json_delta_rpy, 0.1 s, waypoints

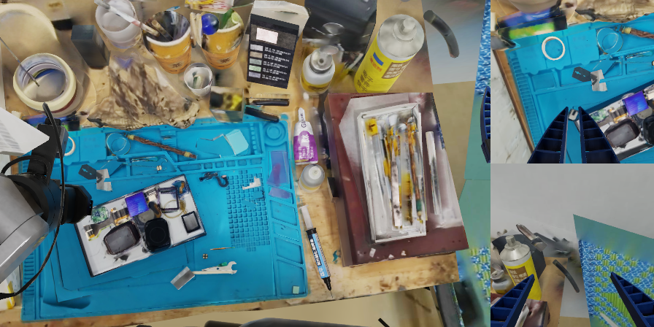R 439 -325 247, 94 25 -24, 26 -97 3, 102. L 264 324 56, 22 0 -98, 3 -100 0, 13. Camera 159 28 1027, 19 2 -98, 9 -100 0

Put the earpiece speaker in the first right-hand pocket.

{"left": {"position": {"x": 4.5, "y": -48.1, "z": -0.2}, "rotation": {"roll": -0.1, "pitch": 0.0, "yaw": -14.0}, "grip": 0.07}}
